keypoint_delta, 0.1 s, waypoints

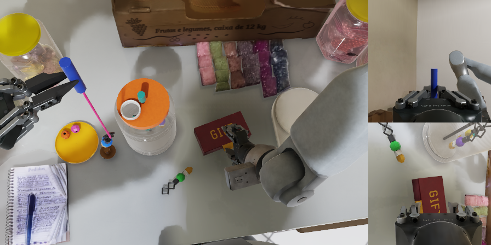R 104 899 265, -28 82 50, -19 -56 81, 56. L -148 427 206, 89 -10 44, 44 -1 -90, 14. Camera 980, 0 95 33, 100 0 0

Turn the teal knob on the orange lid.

R495496499462497477486489508 L508457551506500473524499451
